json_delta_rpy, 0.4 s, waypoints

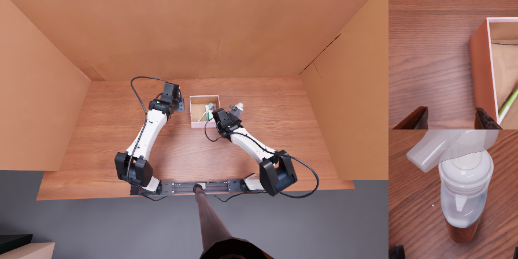R 377 -193 128, 63 -45 -63, -58 -81 -1, 66. L 431 115 200, 53 -16 -83, -7 -99 14, 30. Camera 36 39 894, 33 -1 -94, -3 -100 0

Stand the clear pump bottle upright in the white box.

{"right": {"position": {"x": -3.2, "y": -5.9, "z": -9.1}, "rotation": {"roll": -0.5, "pitch": 0.0, "yaw": -1.9}, "grip": 0.71}, "left": {"position": {"x": -13.7, "y": 79.5, "z": -33.4}, "rotation": {"roll": 8.6, "pitch": 1.0, "yaw": -3.6}, "grip": 0.34}}
